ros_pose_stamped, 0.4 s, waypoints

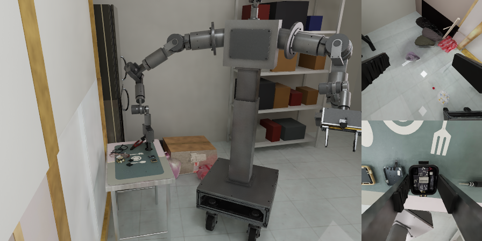R 296 -626 52, 0 0 -100, -70 -72 0, 39. L 621 521 438, 72 0 -69, -1 -100 -1, 96. Base. Camera 1842 352 930, -85 -40 -34, -42 91 0
right_pose: {position: {x: 0.2964, y: -0.6265, z: 0.0518}, orientation: {x: 0.926, y: -0.377, z: 0.002, w: 0.001}}
right_gripper: {position: 0.0393}
left_pose: {position: {x: 0.6206, y: 0.5214, z: 0.4381}, orientation: {x: -0.920, y: 0.009, z: -0.391, w: 0.003}}
left_gripper: {position: 0.0959}
base: {forward: 0.0000, left: 0.0000, turn_left: 0.000}

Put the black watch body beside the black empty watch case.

right_pose: {position: {x: 0.2950, y: -0.6265, z: 0.0306}, orientation: {x: 0.927, y: -0.376, z: 0.002, w: 0.001}}
right_gripper: {position: 0.0331}
left_pose: {position: {x: 0.6209, y: 0.5214, z: 0.4373}, orientation: {x: -0.920, y: 0.009, z: -0.391, w: 0.003}}
